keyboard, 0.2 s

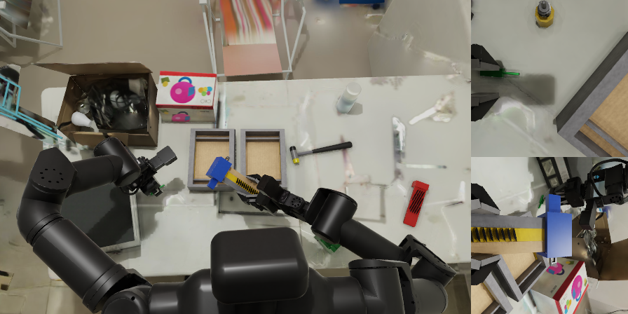R 16 1121 295, -72 54 44, 50 -5 87, 50. L -293 1249 325, 11 99 1, 61 -6 -79, 28. Camera 1308, -1 94 33, 100 1 0

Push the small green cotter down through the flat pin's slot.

R> x41 L> a5 f6 w1 e1 j2
